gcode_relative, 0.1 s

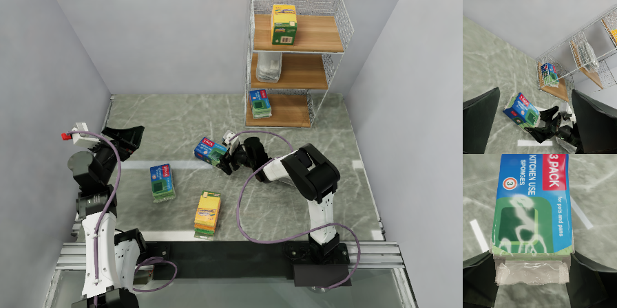R 367 26 37, 45 81 -38, 87 -50 -2, 65. L 295 295 312, 99 -15 -2, -8 -67 73, 85. Camera -170 0 974, 51 -1 -86, 0 -100 1

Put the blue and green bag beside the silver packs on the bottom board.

T1 G91 G1 X3.7 Y-15.0 Z7.2 A-0.1 B-0.6 C-4.0 S49.5
